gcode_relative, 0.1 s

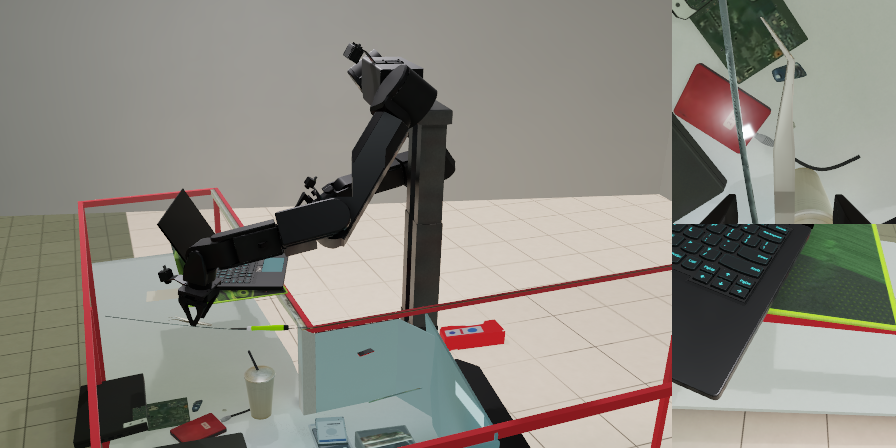R 345 -169 74, 85 11 -52, 21 -97 15, 99. L 642 330 17, 14 -6 -99, -42 -91 0, 40. Base. Camera 530 1871 807, -14 -93 -34, -99 14 0

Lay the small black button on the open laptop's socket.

T2 G91 G1 X-2.1 Y0.6 Z1.0 A0.5 B0.8 C0.0 S42.0
